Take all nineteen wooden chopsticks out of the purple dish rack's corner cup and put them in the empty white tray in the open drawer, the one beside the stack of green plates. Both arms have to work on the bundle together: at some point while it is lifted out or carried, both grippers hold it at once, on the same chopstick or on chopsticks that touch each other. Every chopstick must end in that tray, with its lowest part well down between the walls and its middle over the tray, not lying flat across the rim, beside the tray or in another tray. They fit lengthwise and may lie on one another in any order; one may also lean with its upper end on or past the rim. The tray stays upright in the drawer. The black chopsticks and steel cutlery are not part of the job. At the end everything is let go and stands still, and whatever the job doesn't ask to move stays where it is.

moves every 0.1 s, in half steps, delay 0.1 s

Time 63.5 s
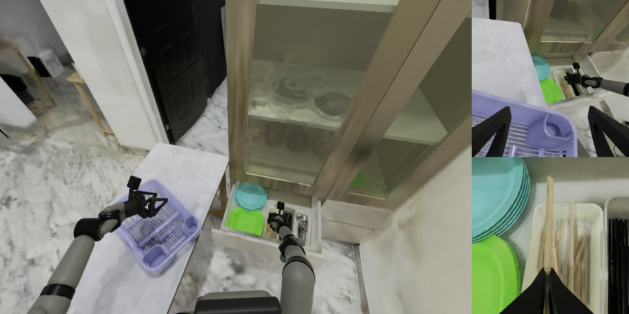C548 R561813411498576565596519481003e556711323 L430677363565545562576465445071e408638247

R502514496
R502514496
R502512496
R501506497497500499516
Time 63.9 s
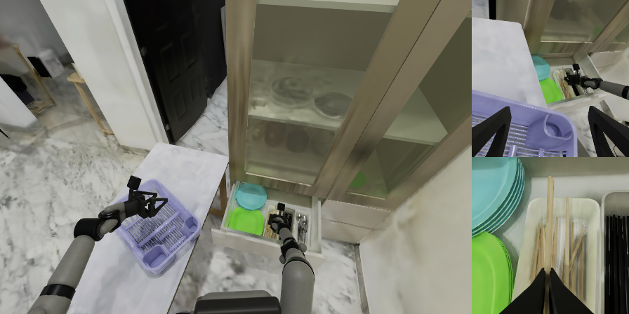C548 R563815411499576565596518481003e557715322 L430677363565545562576465445071e408638247

R494502499498500501516
R498496504500500500513
R501496504
R501496504
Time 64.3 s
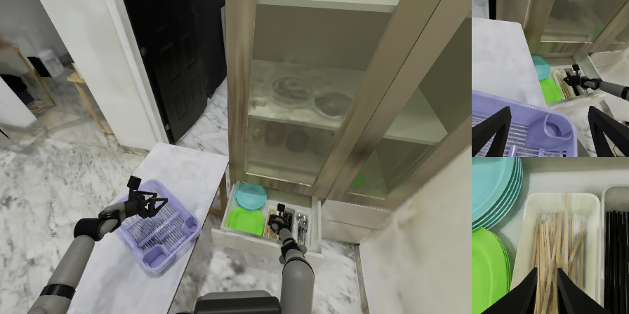C548 R563816410498576564596518481017e557715321 L430677363565545562576465445071e408638247

hold
hold
hold
hold
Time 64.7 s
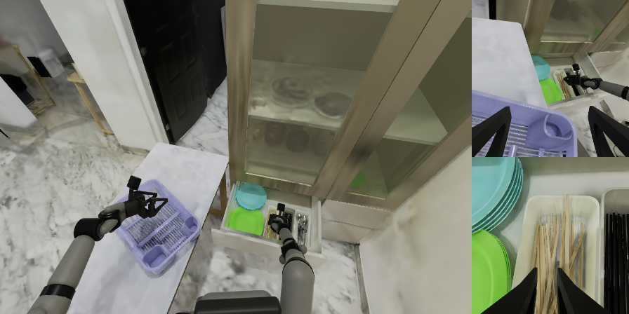C548 R563816411499576565596518481017e557715321 L430677363565545562576465445071e408638247

hold
hold
R498480497
R498460494
R509420503506496488514e550428502
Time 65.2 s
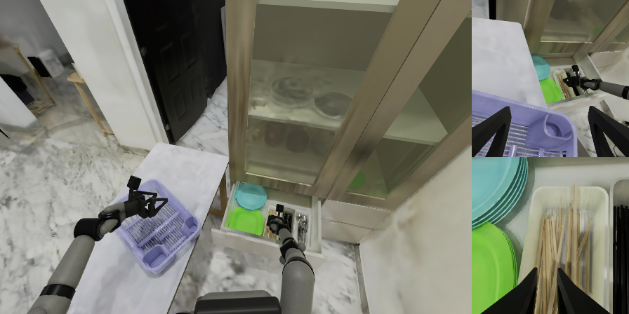C548 R558817408496578563596520482017e558713322 L430677363565545562576465445071e408638247

R521384517512490479514e590418489
R528386505511484473517e594416489
R525408497511484473511e565428492
R519434506511488480511
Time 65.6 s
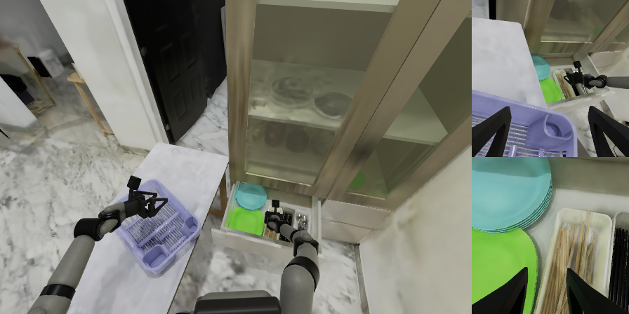C548 R556800408498575566599509493037e567701321 L430677363565545562576465445071e408638247

R506452508507490485506
R506470508504494492500
R503484508
R505494504
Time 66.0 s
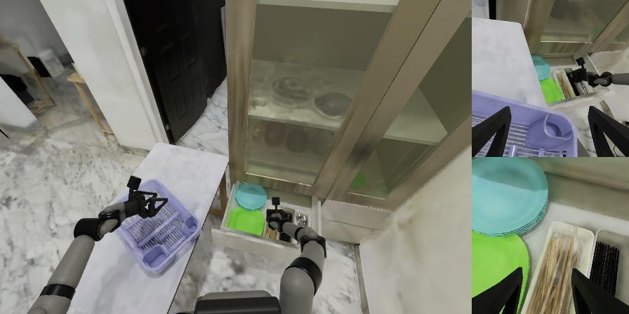C548 R557793409500573569600501499044e571695321 L430677363565545562576465445071e408638247

R502496503
R502496503
R504496502
R504496502
R501496502
R499498503
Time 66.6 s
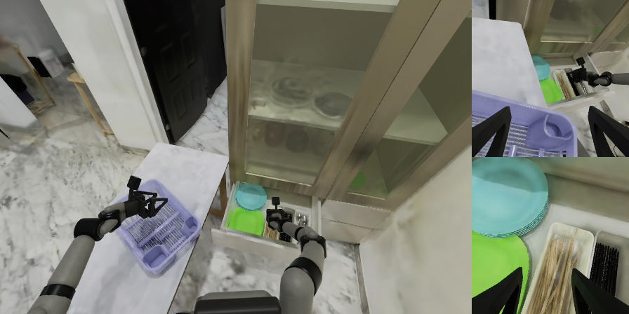C548 R557793409500572569600500499044e571695321 L430677363565545562576465445071e408638247

hold
hold
hold
hold
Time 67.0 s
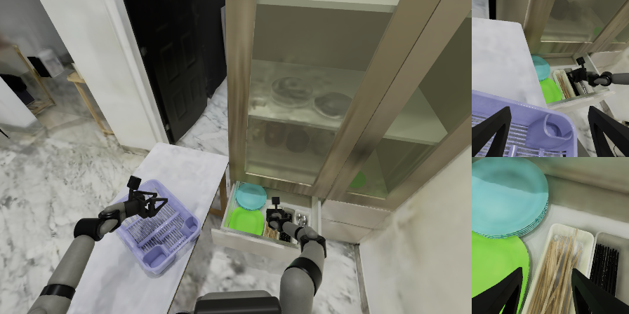C548 R557792409500572569600501499044e571694321 L430677363565545562576465445071e408638247

hold
hold
hold
hold
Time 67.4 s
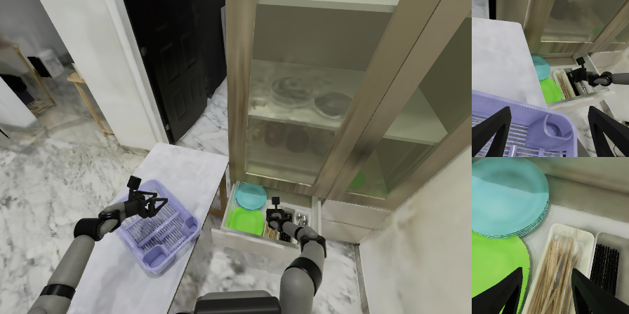C548 R557792409500572569600501499044e571694321 L430677363565545562576465445071e408638247

hold
hold
hold
hold
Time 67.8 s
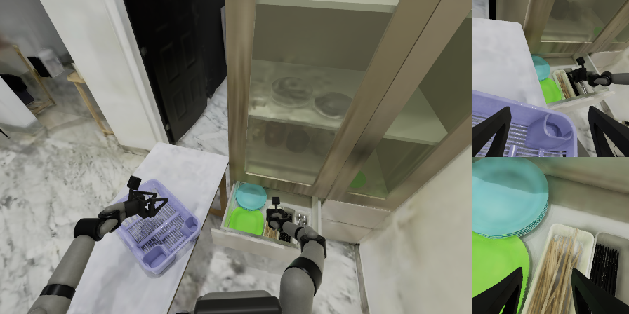C548 R557792409500572569600501499044e571694321 L430677363565545562576465445071e408638247

done
